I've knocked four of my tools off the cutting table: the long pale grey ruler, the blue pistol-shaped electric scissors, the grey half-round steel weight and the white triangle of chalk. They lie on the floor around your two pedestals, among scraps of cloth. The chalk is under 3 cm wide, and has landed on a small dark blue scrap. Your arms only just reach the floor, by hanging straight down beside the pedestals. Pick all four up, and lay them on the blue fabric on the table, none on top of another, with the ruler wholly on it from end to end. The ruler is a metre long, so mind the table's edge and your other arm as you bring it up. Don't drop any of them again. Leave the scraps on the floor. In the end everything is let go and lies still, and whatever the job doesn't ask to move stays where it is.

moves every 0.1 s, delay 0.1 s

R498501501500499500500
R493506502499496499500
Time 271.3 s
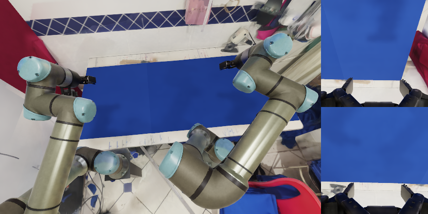C563 R588645383497585552401502490087 L399649362496587549400501490087

R485513505498490498500
R476521508496485497500
R466527509496480496500
R457534509495475495500
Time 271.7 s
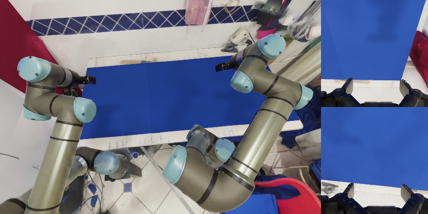C563 R580651385492587548404505474087 L399649362496587549400501490087

R448540506495470494500
R440545503494466493500
R432550497494464492500
R425554491494461492500
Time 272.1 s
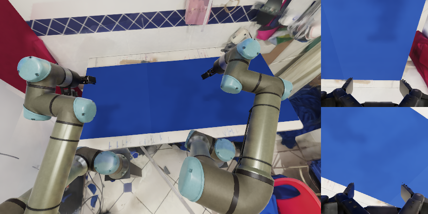C563 R559667386482591537422510438087 L399649362496587549400501490087

R420558482494458491500
R417560471495455491500
R417563460495453490500
R420564449496452490500
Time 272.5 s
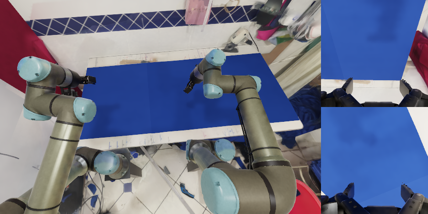C563 R530688376477595519467511406087 L399649362496587549400501490087

R424564439496452490500
R431563429497451490500
R440561422497452490500
R450559417498452490500
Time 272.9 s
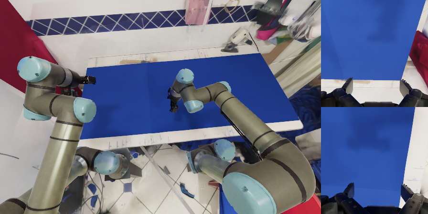C563 R505711351483599503529508405087 L399649362496587549400501490087

R461556415498454491500
R472552415498455491500
R483548417499458492500
R491543422499461492500
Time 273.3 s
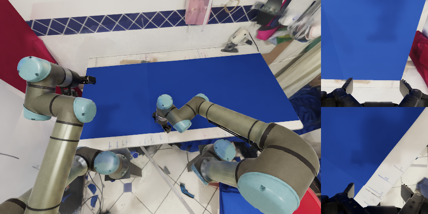C563 R494730321496600495576500435087 L399649362496587549400501490087

R499539429499465493500
R504533439499469494500
R508528449500473495500
R508521459500478496500
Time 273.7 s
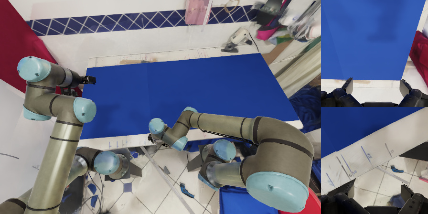C563 R495742297505600494595493470087 L399649362496587549400501490087

R507516470500484497500
R505509482500490498500
R503505492500496499500
R501501498
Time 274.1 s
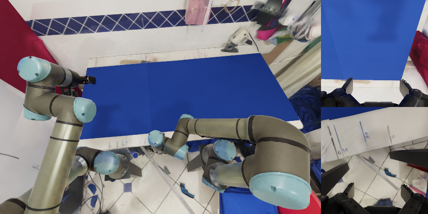C563 R497746289509599496598490485087 L399649362496587549400501490087

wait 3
R498502500
R492506498500498500500
R483513494500496501500
R474521489501493501500
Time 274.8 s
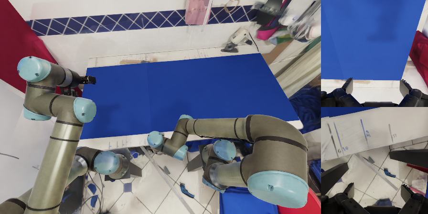C563 R495748288509599496599490487087 L399649362496587549400501490087

R468530484501492501500
R464538478501490500500
R462548471501489500500
R462558463501487501500
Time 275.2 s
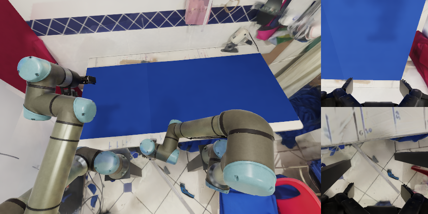C563 R483761281509600498600491498087 L399649362496587549400501490087

R465567456501487501500
R472575449501486501500
R480582443501486501500
R490587440501486501500
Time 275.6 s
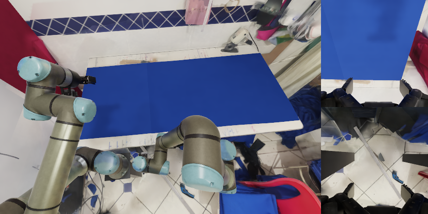C563 R473787263507600501599493515087 L399649362496587549400501490087

R501589439500486501500
R512589440500486501500
R522587444500487501500
R529582450501488501500
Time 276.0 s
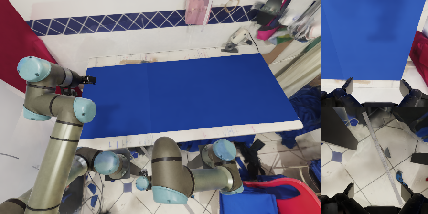C563 R476819242506600502595494532087 L399649362496587549400501490087

R534575458501489501500
R535565465501490501500
R533553473500492501500
R526538481500494500500
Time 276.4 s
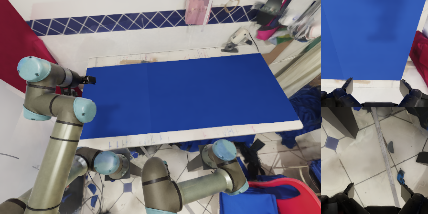C563 R488843228504600503590495544087 L399649362496587549400501490087

R517523489500497500500
R507510495
R502503499
hold
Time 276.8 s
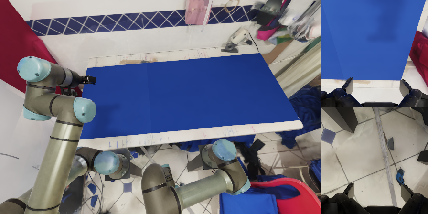C563 R492849226504600503589495546087 L399649362496587549400501490087

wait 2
R499504500
R494513502500499500500
R488528504
R482543507499497500500
R480558510499497500500
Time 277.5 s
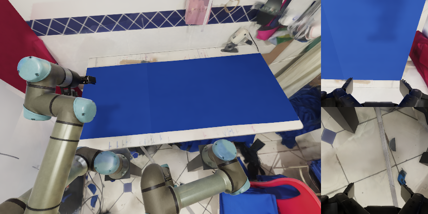C563 R489857227503600503588495547087 L399649362496587549400501490087

R479570513499496500500
R481581517499496500500
R486589520499496500500
R493595523499496500500
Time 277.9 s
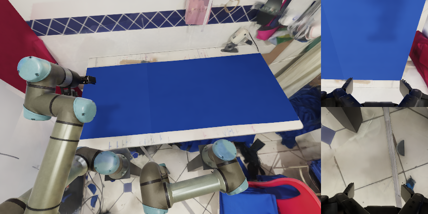C563 R481885232503600502586496552087 L399649362496587549400501490087

R501598525499495501500
R510598527499495501500
R519596527499495501500
R527592526499495500500
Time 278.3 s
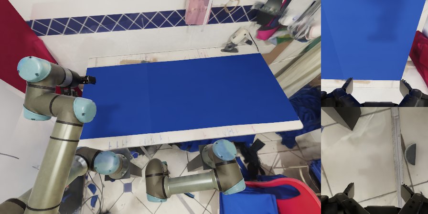C563 R483920242502600501582498557087 L399649362496587549400501490087

R534586524499495500500
R539577522499495500500
R542567518500496501500
R543557515500496501500
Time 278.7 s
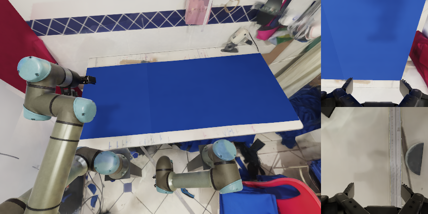C563 R495949250501600500579499562087 L399649362496587549400501490087

R540547512500497501500
R535536509
R527525506499498500500
R517515503
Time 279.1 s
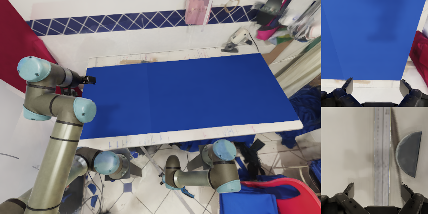C563 R508963254500600500577500564087 L399649362496587549400501490087

R507506502
R502502500
hold
hold
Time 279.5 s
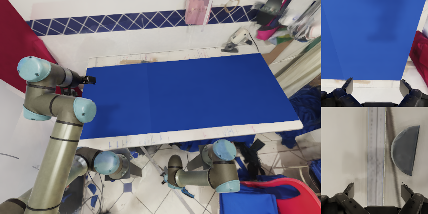C563 R510965255500600500576500565087 L399649362496587549400501490087

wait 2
R499506499
R499511499
R498515498
R500513499
R500510499
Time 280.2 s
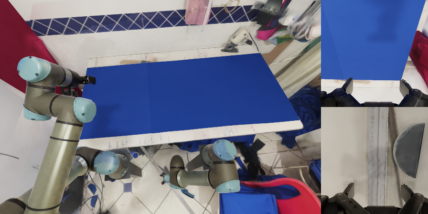C563 R509969254500600500576500565087 L399649362496587549400501490087

R501508500
R500504500500500500460
R500502500500500500460
R500500500500500500460
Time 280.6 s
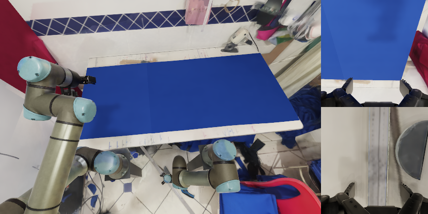C563 R510971254500600500576500565069 L399649362496587549400501490087

R498500500500500500460
R499500500500500500460
R500500500500500500460
R500499500500500500462
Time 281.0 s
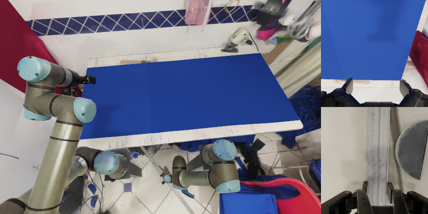C563 R510971254501600500576500565038 L399649362496587549400501490087

R497499500500500501462
R501499500500500500462
R498499500
hold
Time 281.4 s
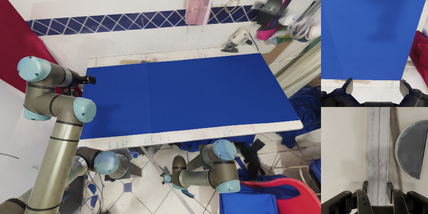C563 R510971254500600500576500565038 L399649362496587549400501490087

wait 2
R499494500
R499488500
R500483500
R500483500
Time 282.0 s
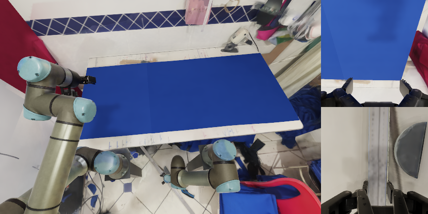C563 R509967254500600500576500565038 L399649362496587549400501490087

R500483500
R500485500
R500490500
R500496500
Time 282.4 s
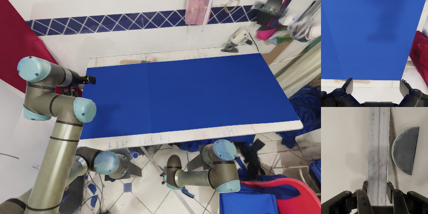C563 R509962254500600500576500565038 L399649362496587549400501490087

hold
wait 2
R501498496
R502491485
R505479469
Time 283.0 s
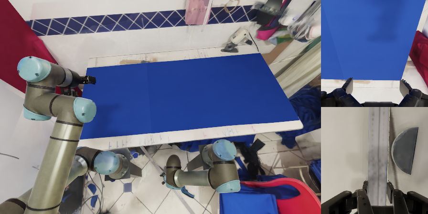C563 R510961253500600500576500565038 L399649362496587549400501490087

R510467454500501500490
R518456442500502500490
R527447435
R538440431500502500490
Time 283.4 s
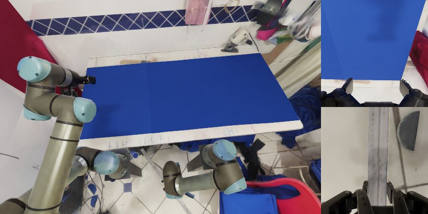C563 R516947234500600500577500563038 L399649362496587549400501490087

R547435434500502500490
R554434440
R556436450500502500490
R553444461
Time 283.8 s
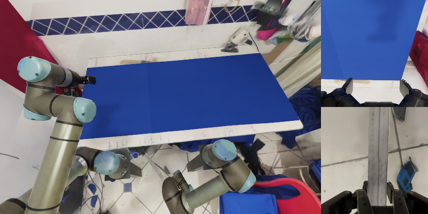C563 R535924212500600500579500562038 L399649362496587549400501490087

R544455473
R529471485500501500490
R513487494
R502497499
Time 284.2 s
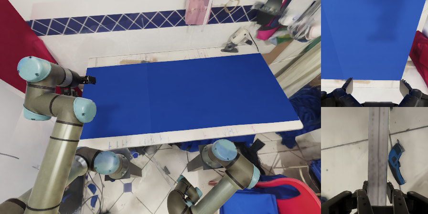C563 R547911205500600500580500560038 L399649362496587549400501490087

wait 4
R498494498
R493479494
R487456489
R483433486
